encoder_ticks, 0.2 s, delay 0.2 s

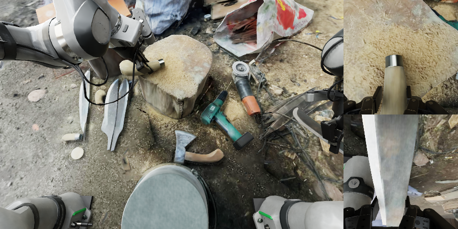R joints -9 -10 -4 -145 -15 87 -15, 201 -505 213, -74 -10 -67, 14 -99 -1, 44. L joints -25 0 -1 -134 -29 148 65, 502 97 216, 15 -37 -92, -93 -37 0, 42. Camera 70 -1 711, 43 1 -90, 2 -100 0
1951,1930,2000,403,1873,3039,1879,44,1760,2045,2040,527,1717,3730,2786,42

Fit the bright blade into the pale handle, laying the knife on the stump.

1961,1859,2010,454,1970,3027,1938,4,1761,2048,2041,548,1699,3721,2797,3
